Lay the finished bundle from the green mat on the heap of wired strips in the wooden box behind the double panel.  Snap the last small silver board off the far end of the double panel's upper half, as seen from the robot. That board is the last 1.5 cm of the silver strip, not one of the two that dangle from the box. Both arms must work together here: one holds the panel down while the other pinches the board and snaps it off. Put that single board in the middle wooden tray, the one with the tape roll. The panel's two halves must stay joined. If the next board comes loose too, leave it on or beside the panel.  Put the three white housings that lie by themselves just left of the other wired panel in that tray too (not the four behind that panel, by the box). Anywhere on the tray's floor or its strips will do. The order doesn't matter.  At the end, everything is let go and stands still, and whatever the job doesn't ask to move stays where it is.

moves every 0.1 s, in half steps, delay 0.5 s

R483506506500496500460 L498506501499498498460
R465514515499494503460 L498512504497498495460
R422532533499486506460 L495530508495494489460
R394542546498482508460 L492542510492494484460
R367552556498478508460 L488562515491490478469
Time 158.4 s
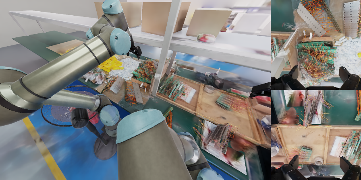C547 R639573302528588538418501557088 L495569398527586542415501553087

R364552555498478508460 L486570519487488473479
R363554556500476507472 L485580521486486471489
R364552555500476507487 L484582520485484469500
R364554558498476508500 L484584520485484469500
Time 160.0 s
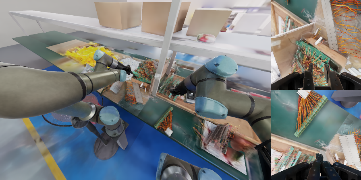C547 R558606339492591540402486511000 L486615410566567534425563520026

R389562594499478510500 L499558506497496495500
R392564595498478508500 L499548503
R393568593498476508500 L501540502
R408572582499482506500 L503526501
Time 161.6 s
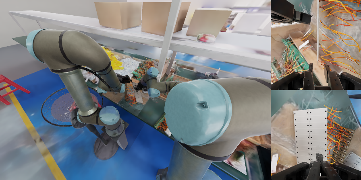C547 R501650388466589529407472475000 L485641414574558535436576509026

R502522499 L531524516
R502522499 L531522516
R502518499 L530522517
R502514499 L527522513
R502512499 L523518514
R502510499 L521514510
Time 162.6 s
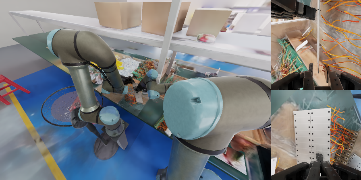C547 R501654388466589529407473475000 L492647417574558535436576509026

R501506497 L501500502500500500486
R501506497 L501500502
R501506497 L501502502492494495500
R501506497 L499504503483486492500
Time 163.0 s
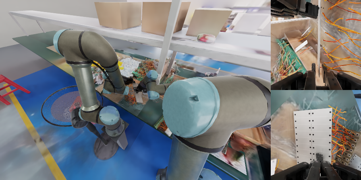C547 R501656388466589530407473475000 L494648418574558534437577508015

R501504497 L497504502470476486498
R501504497 L496506500463472483498
R501504497 L496506500458468482498
R501506497 L496506500458468482498
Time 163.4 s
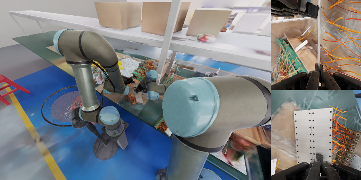C547 R501656389466589530407473475000 L494648418574558534437577508002

R501506497 L496506500460470482498
R501504497 L496506500463472483498
R501504497 L497504502469476484498
R501504497 L496504505474480488498
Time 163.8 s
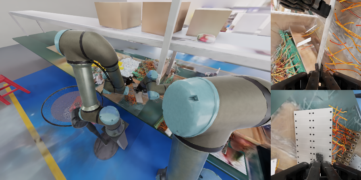C547 R501656389466589530407473475000 L494649418574557535444581485002

R501504497 L497502507486490492498
R501504497 L496500509493496497498
R501504497 L498498511
R501504497 L498498511
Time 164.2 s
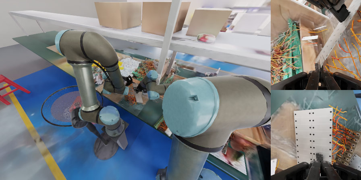C547 R501656389466589530407473475000 L493650419574558535459580456002

R501504497 L497498507
R501504497 L498498504
R501504497
R501504497
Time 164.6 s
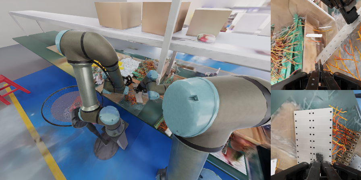C547 R501656389466589530407473475000 L492650420574557534465577446002

R501504497
R501504497
R501504497
R501504497
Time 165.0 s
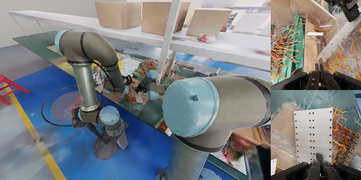C547 R501656389466589530407473475000 L492650421574557534465577446002

R501504497
R501504497
R501504497
R501504497
R501504497
R505486492 L490490495
R507466489 L479478490
R526426470502504499500 L473464479501502502498
R540400455502508499500 L472460470
R570394432501516494500 L484454453504510502498
R587406421500520493500 L495454439507516503498
R600416411504524491500 L526454415512526504498
R601416410505524492500 L546458400513532506498
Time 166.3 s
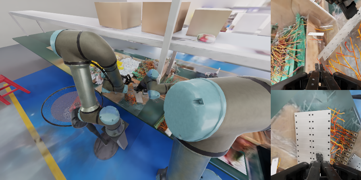C547 R502652387466589529407473475000 L490647420574557534465577447002

R601418410504524491500 L566460387516538506498
R601418410502524492500 L564462388516538506498
R601416412502524492500 L573468390516538506498
R599414414502524492500 L576472395516538506498
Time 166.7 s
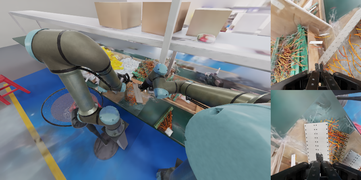C547 R514635375472590533404476484000 L488639411576558531460578452002

R600410418502524492500 L591480397517542508498
R598406419502524492500 L599486399519544507498
R597400425504524491540 L616498403519544507498
R595394430504524491540 L622504409519544507498
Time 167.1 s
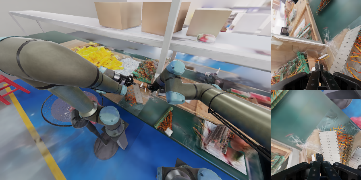C547 R532619359482591539402482498000 L498631392579558519448580470002

R594392436504524491540 L629512416518544510498
R595388437502526492540 L629512420518544510498
R593384441504524491540 L633516425519544507498
R591380445504524491540 L635516429519544507498
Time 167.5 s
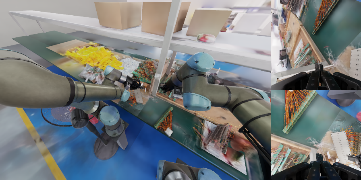C547 R550603344493591541402486513001 L515627374580560505440580494002

R588380449504524491536 L637522437519544507498
R587378450502524492524 L641522442520544509498
R587378450502524492512 L642528451520544509498
R587376450502524492500 L645528456520546509498
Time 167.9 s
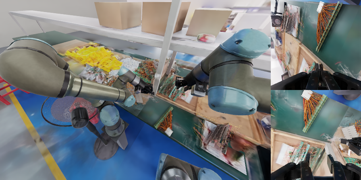C547 R567583332505590543404492528045 L538629359576565490438576520002

R576390456503522493500 L644532466520546509498
R568404462503518493500 L645532472519546507498
R548436474502512496500 L645536482519544507498
R531456482501508497500 L646538488519544507498
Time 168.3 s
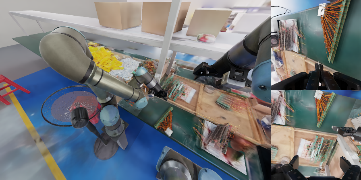C547 R583561323516589543409496542087 L563632347568570478444569546002

R513482494 L647542492520544509498
R505492497 L646542495520544509498
L644542496520544509498
L645542498519542507498
